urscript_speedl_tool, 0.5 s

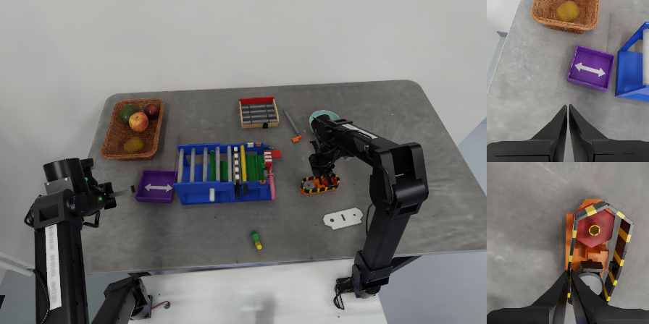R 233 816 505, -3 100 7, 20 7 -98, 2. L -355 638 339, -12 82 56, 97 -2 23, 0. Camera 865, -1 82 57, 100 1 0

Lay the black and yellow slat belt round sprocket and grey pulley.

speedl(in_tool([0.000, 0.002, 0.021, 0.00, 0.00, 0.00]), a=5) # right
rq_move(255) # right
speedl(in_tool([0.000, 0.000, 0.000, 0.00, 0.00, 0.00]), a=5) # left
rq_move(255) # left
